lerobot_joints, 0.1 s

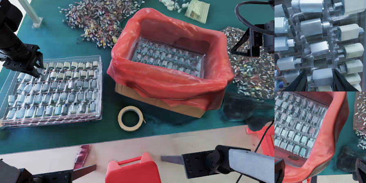R joints -13 78 99 -83 -5 -11, 280 -358 309, 47 -1 -88, -1 -100 1, 98. L joints 1 117 106 -79 -2 -77, 390 323 125, -1 3 -100, 98 -21 -2, 36. Camera 63 0 547, 44 -10 -89, -12 -99 6
{"right_j1.pos": -12.7, "right_j2.pos": 77.8, "right_j3.pos": 99.0, "right_j4.pos": -83.5, "right_j5.pos": -5.1, "right_j6.pos": -10.7, "right_grip.pos": 100, "left_j1.pos": 1.1, "left_j2.pos": 117.4, "left_j3.pos": 106.0, "left_j4.pos": -79.3, "left_j5.pos": -1.8, "left_j6.pos": -77.0, "left_grip.pos": 37}

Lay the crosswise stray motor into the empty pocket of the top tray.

{"right_j1.pos": -12.7, "right_j2.pos": 77.8, "right_j3.pos": 99.0, "right_j4.pos": -83.5, "right_j5.pos": -5.1, "right_j6.pos": -10.7, "right_grip.pos": 100, "left_j1.pos": 0.8, "left_j2.pos": 117.7, "left_j3.pos": 106.0, "left_j4.pos": -79.4, "left_j5.pos": -2.3, "left_j6.pos": -78.4, "left_grip.pos": 27}
